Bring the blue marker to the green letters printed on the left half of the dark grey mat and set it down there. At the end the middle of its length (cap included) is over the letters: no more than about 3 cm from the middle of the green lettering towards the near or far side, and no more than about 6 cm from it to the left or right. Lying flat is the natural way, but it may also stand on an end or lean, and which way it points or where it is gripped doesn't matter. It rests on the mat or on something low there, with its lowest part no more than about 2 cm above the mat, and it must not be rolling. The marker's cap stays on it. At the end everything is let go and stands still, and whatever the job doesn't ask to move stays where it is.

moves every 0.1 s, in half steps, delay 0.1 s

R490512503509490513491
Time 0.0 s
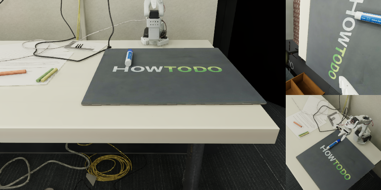C529 R510525431500578437483562577117

R478524505515478527491
R468538509524466535479
R461548510531462539484
R461550510533458535476
R462550511534454531484
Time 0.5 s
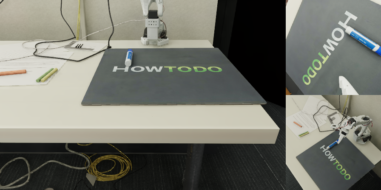C529 R505532432493586449445539574093

R462552511535450526476
R464552510535448520484
R468554509534444516476
R470554507532442513483
R475554505529442507483
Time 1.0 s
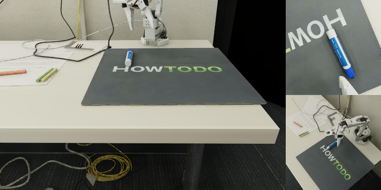C529 R496545434492596473409504542059

R480552504528442502491
R488538502518456500495
R493526501510470499500
R496512498504484499500
R497504500
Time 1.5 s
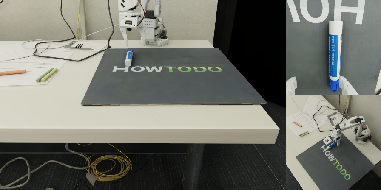C529 R493555435497599490400497503046

hold
hold
hold
R487508500500502500500
R476518499500504500500
R480526498
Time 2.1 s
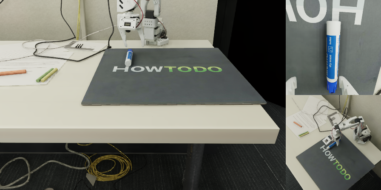C529 R491557435497599490400497503046

R492530496
R499532498
R501534502
R500524500
R500516500
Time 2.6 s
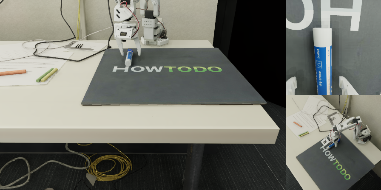C529 R489563433496599488400496504046

R500510500502500499461
R501504502502500499461
R501502502500500500473
R500502500500500500490
R500502500500500500490
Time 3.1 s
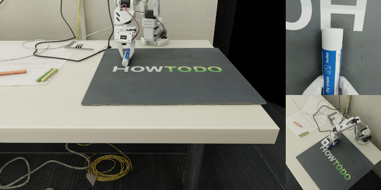C529 R489565433496599489400497504018

R500500500500500500490
R507462496500496500490
R515424493500490500490
R509444492497494503490
R504482492494496502490
hold
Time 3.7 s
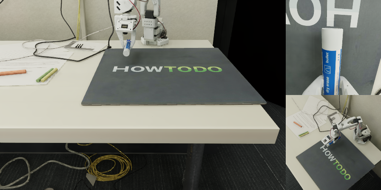C529 R490557434498600491400498502018

hold
hold
hold
hold
hold
hold
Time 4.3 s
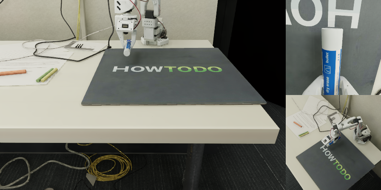C529 R491557434497600491400498502018

R526496491500486500490
R548494480500470500490
R557492475500464500490
R559494476500466500490
R560494475500464500490
R562496474500464500490
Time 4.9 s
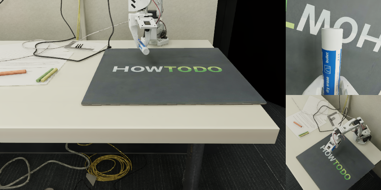C529 R503554428499599487403496475018

R565498474500466500490
R567500474503466500490
R541500483503480500490
R540502482500482500490
R553504476500476500490
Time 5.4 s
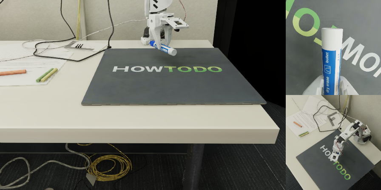C529 R518554422503599487413496451018

R550504481501478502490
R547510481501480502490
R556514476500478500490
R559514476500478500490
R543522482501484502490
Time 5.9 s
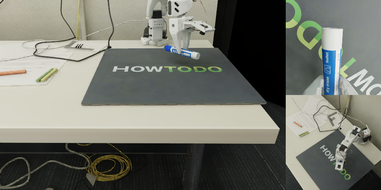C529 R531555416505599488425496434018

R531528487501490502490
R522528492501494502490
R518522493500494500490
R516518494
R513514494500496500490
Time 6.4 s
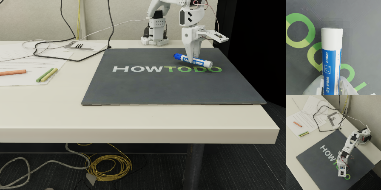C529 R538561414506599490431496428018

R510514494
R506510495
R504512499
R501514502
R498514501
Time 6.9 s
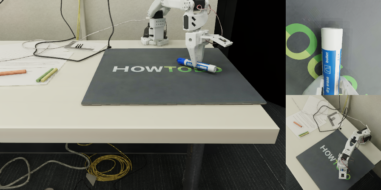C529 R540564412506599488432496426018

R500508500
R498506501
R498504501
R499504498
R500504500
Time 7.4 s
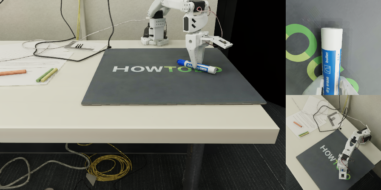C529 R541565412506599488432496426018

hold
R498504501
R498504501
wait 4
R500502500500500500529
R500502500500500500529
R500502500500500500523
R500500500500500500506
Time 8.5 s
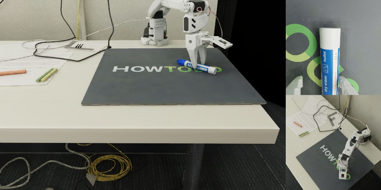C529 R541565412506599488433496426042

hold
hold
hold
R496476498
R490452498499502498500
R492422499488504495500
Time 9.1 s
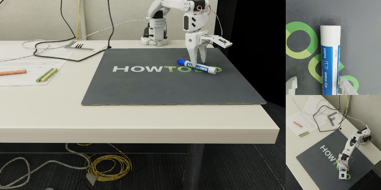C529 R540563413506599490433496426045

R494404505479502491500
R495436504485500495500
R495484504
R497502503
hold
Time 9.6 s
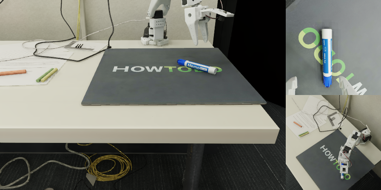C529 R540548413510597478432491427045

hold
hold
hold
hold
hold
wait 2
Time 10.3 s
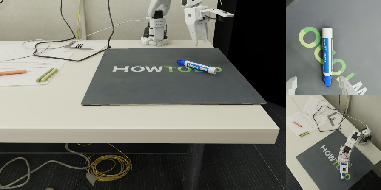C529 R540548413510597479432491427045

hold
hold
hold
hold
hold
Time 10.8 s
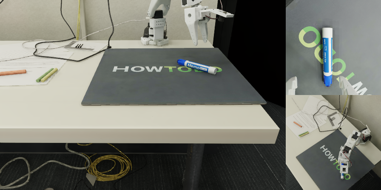C529 R540548413510597479432491427045

done
